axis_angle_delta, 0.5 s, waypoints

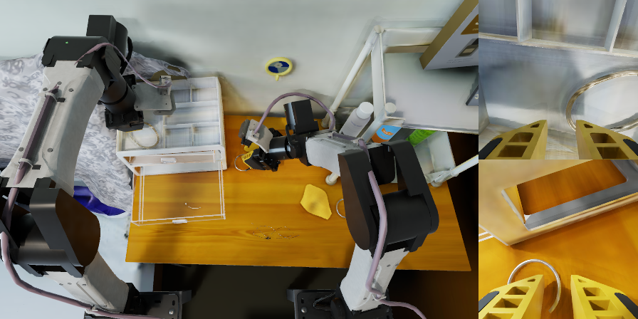R 369 -28 16, 15 75 -64, 96 -26 -9, 21. L 398 221 167, 14 2 -99, -97 -18 -14, 21. Camera 65 -4 776, 35 0 -94, -1 -100 0

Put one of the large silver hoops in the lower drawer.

right position: 0.1 0.0 -0.8; rotation: -0.51 0.65 -0.57 2.3; gripper: 2.2
left position: -0.2 -0.1 -2.0; rotation: 0.03 0.86 -0.52 4.3; gripper: 2.1
